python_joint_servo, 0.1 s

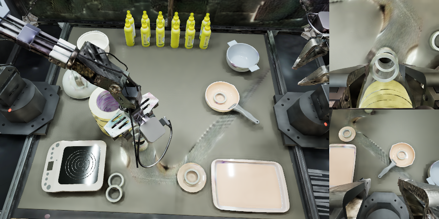R joints 2 -62 40 -2 82 1, -3 -323 267, -2 51 -86, 100 4 0, 43. L joints -13 9 18 -7 55 37, -104 75 94, -16 -15 -98, -72 69 0, 45. Camera -368 2 730, 48 0 -88, 4 -100 2
right.servo_j([0.041, -1.077, 0.694, -0.027, 1.434, 0.025])
right.gripper.move(0.043)
left.servo_j([-0.232, 0.156, 0.307, -0.125, 0.952, 0.649])
left.gripper.move(0.045)

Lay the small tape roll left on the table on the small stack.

right.gripper.move(0.044)
left.servo_j([-0.239, 0.164, 0.310, -0.128, 0.950, 0.648])
left.gripper.move(0.034)
